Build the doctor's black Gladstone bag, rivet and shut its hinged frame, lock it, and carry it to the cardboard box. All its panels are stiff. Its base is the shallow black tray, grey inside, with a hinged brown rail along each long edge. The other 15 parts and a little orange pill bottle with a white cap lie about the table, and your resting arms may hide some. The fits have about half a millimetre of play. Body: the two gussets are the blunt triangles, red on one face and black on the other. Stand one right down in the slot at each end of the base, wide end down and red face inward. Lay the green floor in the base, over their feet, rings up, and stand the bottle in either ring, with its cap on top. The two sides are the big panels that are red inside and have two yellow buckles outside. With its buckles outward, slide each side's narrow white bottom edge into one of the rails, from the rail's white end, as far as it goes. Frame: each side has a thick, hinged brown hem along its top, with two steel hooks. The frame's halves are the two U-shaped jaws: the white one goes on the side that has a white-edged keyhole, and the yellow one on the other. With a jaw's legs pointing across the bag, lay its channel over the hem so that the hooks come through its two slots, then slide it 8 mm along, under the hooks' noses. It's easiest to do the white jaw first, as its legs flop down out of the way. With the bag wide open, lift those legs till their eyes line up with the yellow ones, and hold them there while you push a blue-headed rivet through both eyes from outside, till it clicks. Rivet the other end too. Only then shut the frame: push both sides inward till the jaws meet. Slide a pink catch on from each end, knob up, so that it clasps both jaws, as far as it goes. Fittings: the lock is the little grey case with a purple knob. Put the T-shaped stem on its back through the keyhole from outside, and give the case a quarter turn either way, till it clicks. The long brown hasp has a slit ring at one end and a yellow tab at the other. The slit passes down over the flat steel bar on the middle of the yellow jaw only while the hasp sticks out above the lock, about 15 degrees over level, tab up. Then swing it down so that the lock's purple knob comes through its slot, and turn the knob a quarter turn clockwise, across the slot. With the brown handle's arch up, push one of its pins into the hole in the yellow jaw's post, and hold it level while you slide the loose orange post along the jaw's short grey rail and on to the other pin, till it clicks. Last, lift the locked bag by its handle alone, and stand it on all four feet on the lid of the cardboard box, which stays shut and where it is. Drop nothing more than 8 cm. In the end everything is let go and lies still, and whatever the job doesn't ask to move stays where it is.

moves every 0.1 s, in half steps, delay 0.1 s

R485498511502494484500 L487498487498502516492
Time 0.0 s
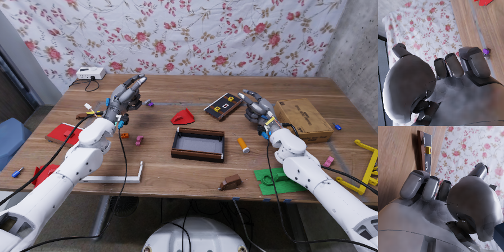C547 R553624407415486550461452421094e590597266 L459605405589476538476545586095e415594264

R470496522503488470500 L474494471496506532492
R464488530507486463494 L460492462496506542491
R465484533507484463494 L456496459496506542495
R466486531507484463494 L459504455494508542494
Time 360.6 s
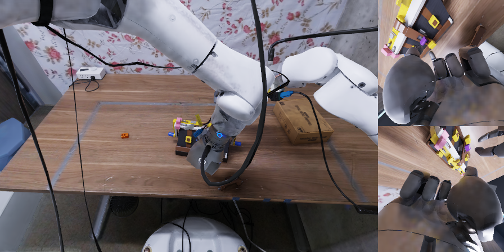C547 R525602366455587482508484402052e614577271 L508627347513563576488578438021e467511318

R528496425508490494500 L465472490508484492500
R518504449503494495500 L482484489504490493500
R518524453503494497500 L480496497504488493500e482482500
R519538445505490495500 L470500507507482489500e475482500
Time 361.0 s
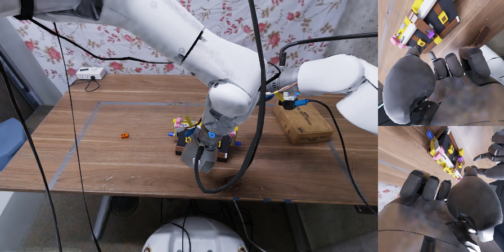C547 R529601356458589485513489401049e620574261 L502623345509559581497581441021e461509319

R525548432505490495500 L457494518511480488500
R516538450503494497500 L472494516506486491500
R515548454501496496496 L474500506504486493500e478482499
R515556454503494497500 L470500507507482489500e476478496
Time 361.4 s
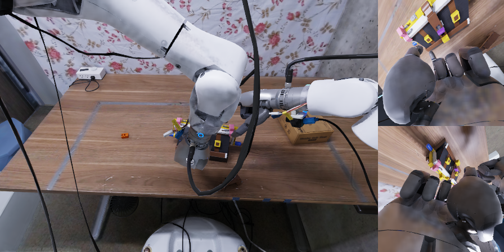C547 R532607347461591487518493402048e623572250 L496623347503554584509583446021e455507319

R517568446503492497500 L457492518511478490500
R514552460499496496500 L470494515506486493500
R515554463499496496500 L473498510506486491505
R515558463503494497500 L469498511509482490505e470484495
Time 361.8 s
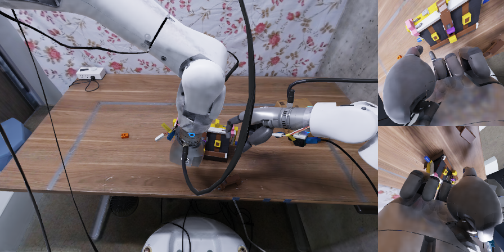C547 R534616339463592488523496403044e625570241 L490622349496550587520585452022e449505319

R516572452503494497500 L460500511507478487500e465482494
R513552464 L470494513506486493500
R511552464499496498500 L470494515508484494500
R513556464503494497500 L469496511509482490500
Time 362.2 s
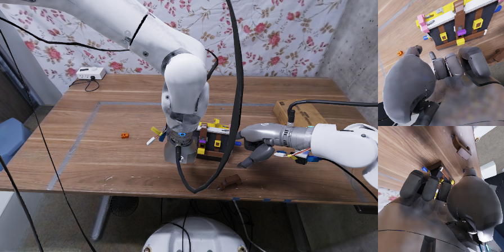C547 R537626333465593490526499404044e625569234 L484622351488546588532586460024e442504318

R517570455503494497500 L460498511509478488500
R511550464 L472500506504486491500
R507526479 L465500510507480489500
R501506494 L453498515512472484500
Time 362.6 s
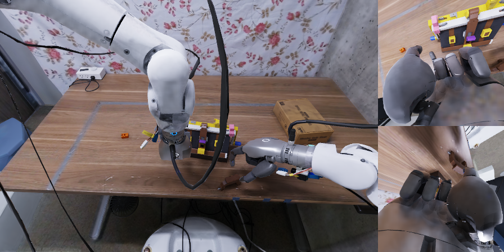C547 R539635327467594490529500404044e625569230 L478621353482542589542585468024e435504317

L440500519513466480500
L439502516513466480500
L440504517513464480500
L443506513513464480500
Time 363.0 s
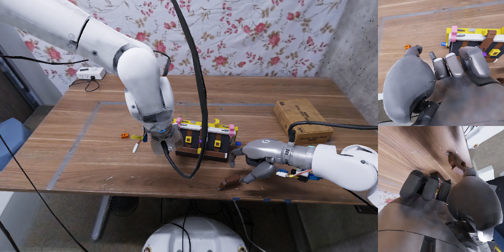C547 R539636327467594490529500404044e625569230 L467621357466536587559580490025e420507313

L448508512511464480505
L450510513511466480505
L451512515513466480500
L454514514513466480500
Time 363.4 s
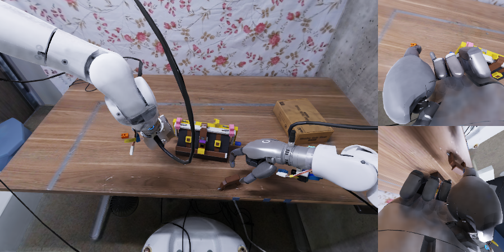C547 R539636326467594490529500404044e625569230 L458621361451534580570570513028e409512308

L458516511513464480500
L460516511511464480500
L464520512511466482500
L466520512512466482500
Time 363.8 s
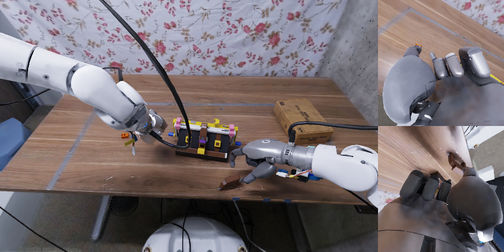C547 R539636326467594490529500404044e625569230 L451624364437534570573558537028e401518303

L470522513513466480505e473548477
L474522514513466480505e477550478
L476526513513466480500
L481528512513466480500
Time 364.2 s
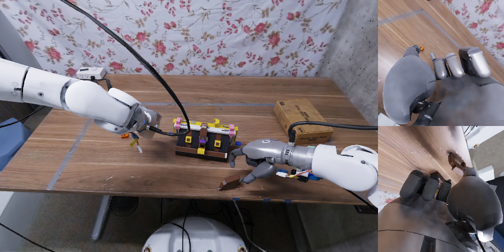C547 R539636326467594490529500404044e625569230 L446627368427537557568543559032e397526299

L485530511511466482500
L487530511511466482500
L491530510513468480500
L496532509513468480500
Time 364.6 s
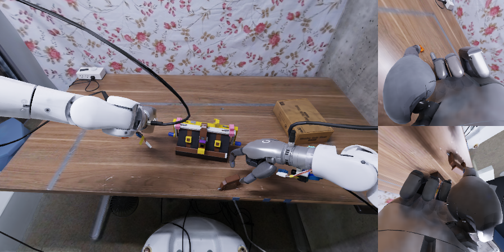C547 R539636326467594490529500404044e625569230 L444631371420543543557528578032e397534299

L498536510512468482505
L502534511512468482505
L504534509511468482500
L503534511511468480500
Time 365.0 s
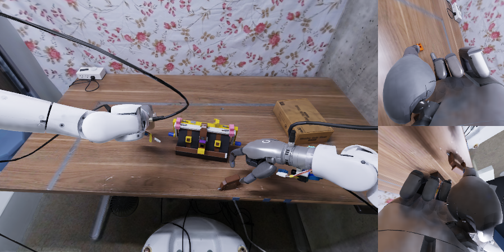C547 R539636326467594490529500404044e625569230 L443635374418549530541515590036e399541300

L503534513513468480500
L502536511512468482500
L504534509510472484500
L506530508510476486500
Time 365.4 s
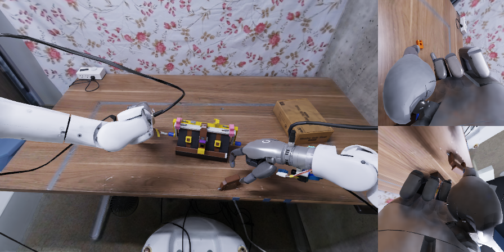C547 R539636326467594490529500404044e625569230 L442641377420559515518500598036e404550301

L504524507509480488500
L506516501504490493500
L503514503503490495505
L502512507506488493505
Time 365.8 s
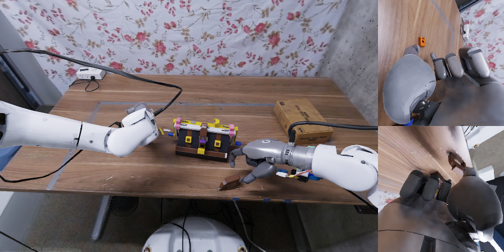C547 R539636326467594490529500404044e625569230 L442644378423563509509496600037e407554302

L504514507506486491500
L505516505506486491500
L503514505504488493500
L504510501501494496500
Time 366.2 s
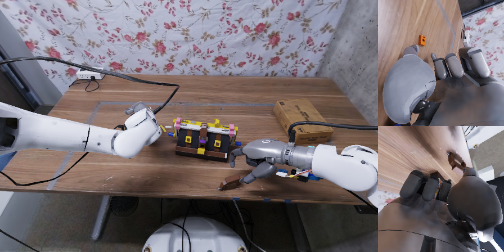C547 R539636326467594490529500404044e625569230 L442646380426567504498491600040e410558302

L504504501
hold
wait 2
R496514499 L485516501
R494526501500498500500 L473528502500498500500
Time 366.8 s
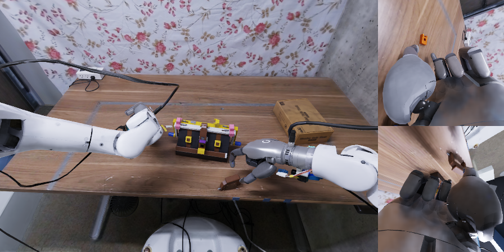C547 R539636327467594490529500404044e625569230 L442647380426568504497491600040e410559302

R492526498 L467530500
R493522502 L467520500500496500487
R493520502 L471510501502498500487
R494518501500498500500 L473506500502498500494
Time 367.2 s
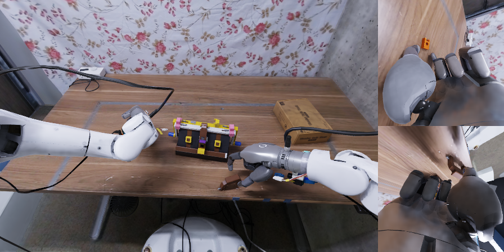C547 R538641326467594490530500405044e624570231 L438652380427568503496491599032e410561301

R494514501 L484506500
R493512502 L492508500
R493512502 L496508499
R492512500 L500508500500500500491
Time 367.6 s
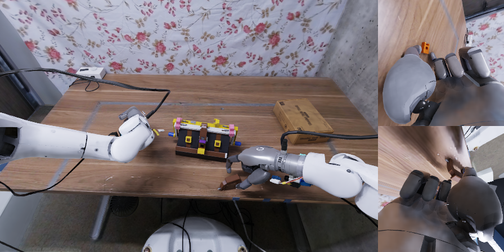C547 R537644326468594489531500405044e623572232 L435653380426568503495490599029e409561300

R492512500 L502508500500502500491
R494510501 L502506500
R498504501502500500460 L500504500500500500481
R498500501502500500460 L500502500500500500480
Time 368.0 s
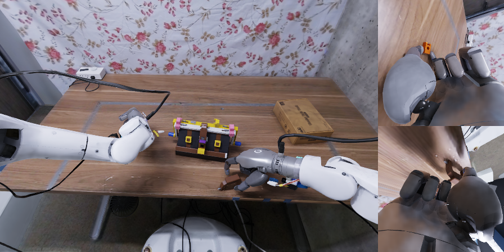C547 R536647326468594490531500405015e623573232 L435654380426567503495490599015e409562299

R498500500500500500486 L502502500500500500488
R498500500498500500494 L502502500500500500488
R498500500500500500494 L500502500500500500488
R498500500500500500494
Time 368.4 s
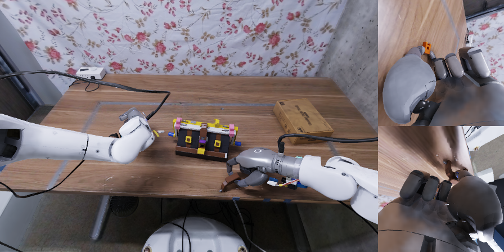C547 R536647326468594490531500405009e623573232 L435654381426567503495490599015e409561299

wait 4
R500470500 L502470499
R498442501 L502440499
R473422516502506500494 L519416505502504484490
R452424528502512499494 L535408508503504470490
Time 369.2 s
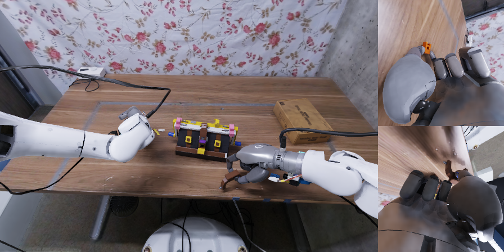C547 R535640327468594490529499404009e623572232 L437649378428569502496492600015e407559299

R435430532505512503494 L534424506504502468490
R432438533507510504494 L527440507503502472490
R436448534504510501494 L526454502502504474490
R457462525503504503494 L514468503502502484490
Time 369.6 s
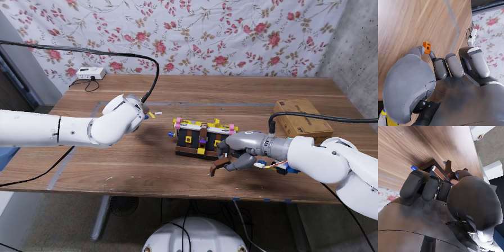C547 R525630332468594493521500402009e620578236 L444638378444583504497493600015e398552295

R457458527505506503494 L514466503502500484490
R453460532504510501494 L525464500501502480490
R435448532505510503494 L530456503504504474490
R455460524505506503494 L516468504504502484490
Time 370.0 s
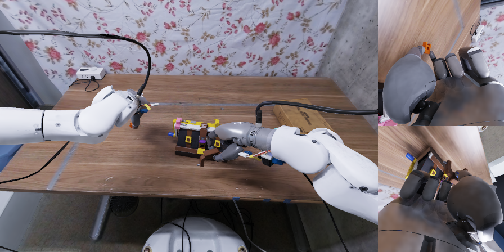C547 R515622337467594497513501401009e613586243 L450631378458591505498493600015e394549291

R457460527505506503494 L512470501502500484490
R455460534504512501494 L526470496499502479490
R441448539503512503494 L529462499502504476490
R455458526503506503494 L516472504504502484490
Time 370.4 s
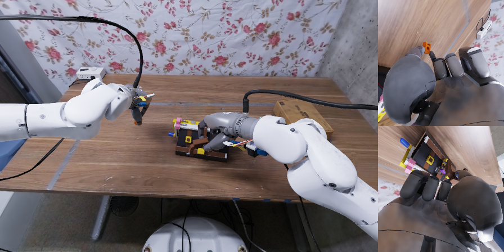C547 R509617342467594500507503400009e606591251 L455627377469595505498494600015e391547288

R466458537505510503494 L514476501502500484490
R471460551506520501494 L526474496499502477490
R462452557506522501494 L530466497502504474490
R482460559505522503494 L529464501502502474490
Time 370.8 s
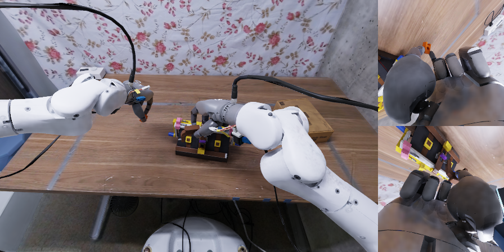C547 R502609351467594507494505400009e595596261 L461622376486599506500494600015e388545284

R511470566507524504494 L530468497500502473490
R527482560506524501494 L527472498502504476490
R533496553504524501494 L527474498502504476490
R541504553504524501494 L530476497500502473490
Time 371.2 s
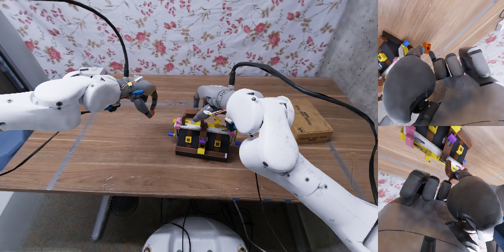C547 R505606361467593515479508403009e588597267 L467617376503600506501494600015e386543280

R542508547504520501494 L525478498500502475490
R528526529504512501494 L529480499501502471490
R517544514502506500494 L535480498502504466490
R508542500 L540482497501504463490
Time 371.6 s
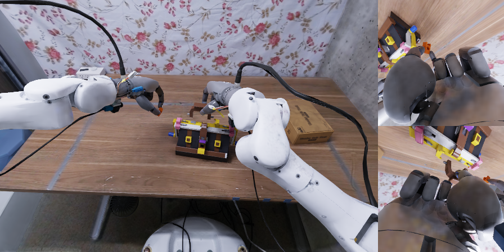C547 R511608368468592522468511406009e586598267 L476613374524597506503494600015e384543278

R507520498 L538486497499504463490
R504504501 L540488497499504463490e502526490
R504504501 L540490495499504463490e506532493
L543498492498504465490
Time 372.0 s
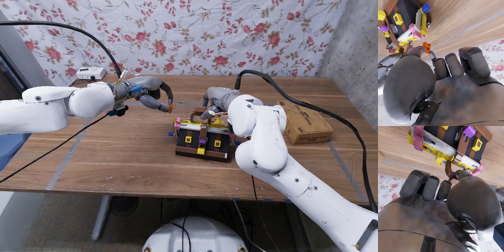C547 R512612368468593521468510406009e586599265 L486608373553585504505492600015e384546276

L539504491499504471490
L534504496499502477490
L519504498499502487490
L511512497
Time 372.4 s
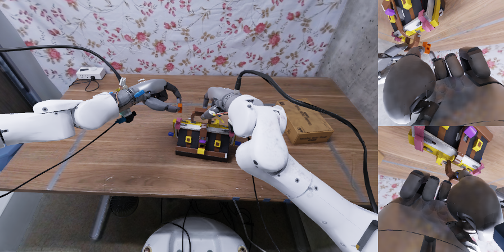C547 R512612368469593521468510406009e586599265 L492608372566575502505492600015e386551277

L508514500500500498490
L511516498
L511516497500502498490
L509514496501502496490
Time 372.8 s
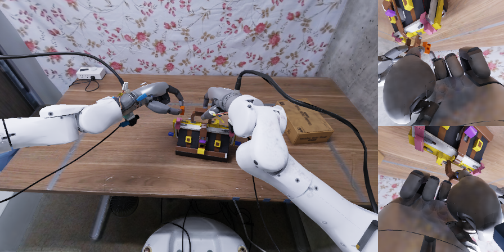C547 R512612368469593521468510406009e586599265 L494611372567574502505492600015e387553277

L509514498
L507516498
L506508499
hold
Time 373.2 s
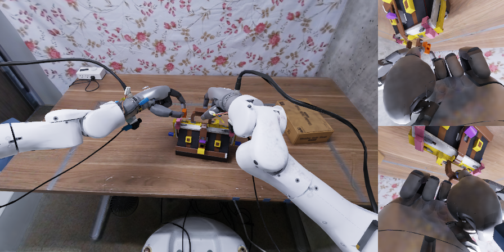C547 R512612368469593521468510406009e586599265 L495613372569573502505492600015e388555278

hold
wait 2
R502504500
R504510501499500498494
R504510501
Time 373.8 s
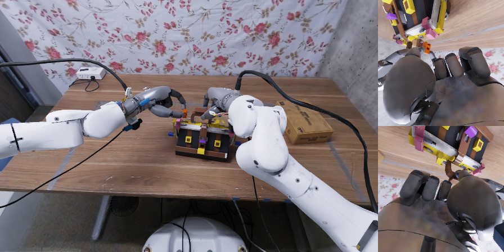C547 R513613369469593521468511406009e586599265 L495613372569573502506492600015e388555278

R500506500
hold
R498496501
R500496502
R500496502
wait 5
R502496500
R504496501
R504498501
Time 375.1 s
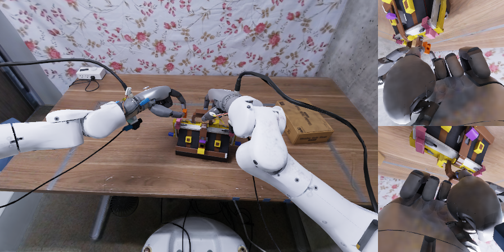C547 R513614368470593520468510406009e587599265 L495613372569573502506492599015e388555278

R504498501
R504500499
R504500499
R504500499
R506500499
R511500498
